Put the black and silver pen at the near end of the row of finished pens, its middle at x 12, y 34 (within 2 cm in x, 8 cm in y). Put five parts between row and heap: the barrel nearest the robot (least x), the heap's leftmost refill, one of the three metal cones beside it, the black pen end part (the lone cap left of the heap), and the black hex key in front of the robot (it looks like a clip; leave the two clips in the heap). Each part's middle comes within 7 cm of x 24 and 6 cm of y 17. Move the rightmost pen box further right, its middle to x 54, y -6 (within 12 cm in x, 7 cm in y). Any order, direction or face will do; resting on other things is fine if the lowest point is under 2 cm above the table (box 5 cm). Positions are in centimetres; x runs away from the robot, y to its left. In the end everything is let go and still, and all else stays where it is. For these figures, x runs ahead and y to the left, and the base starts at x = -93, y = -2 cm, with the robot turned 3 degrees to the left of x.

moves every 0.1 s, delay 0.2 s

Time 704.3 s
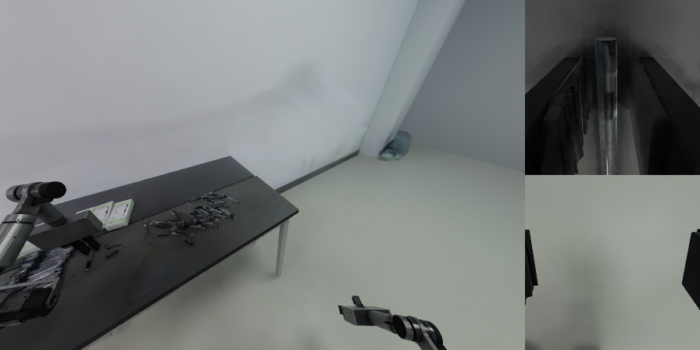C535 R594723304497594534600503499072e601629210 L323647334500600500583500556020e347602275 E500535

L500488500
L500477500
L510469509500499500520
L521466516500498500520
L535480527501498500505
L545496535501498500500
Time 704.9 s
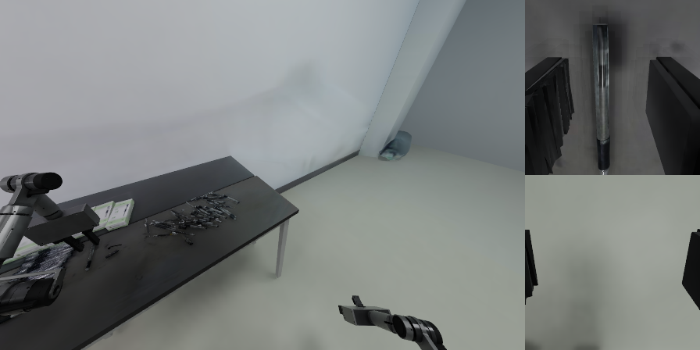C535 R594723304497594534600503499072e601629210 L326638335500600498582501557038e348599280 E500535

L549502535500498500500
L550502535500498500500
L545501533500498500500
L542501531500498500500
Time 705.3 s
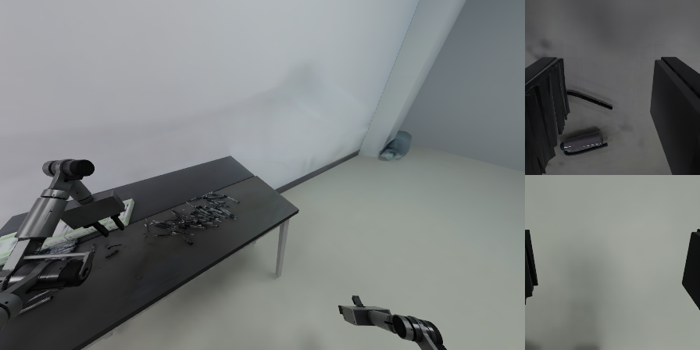C535 R594723304497594534600503499072e601629210 L345635349500600499580501560040e359596291 E500535

L531501522
L521500514
L510500506
L503499502
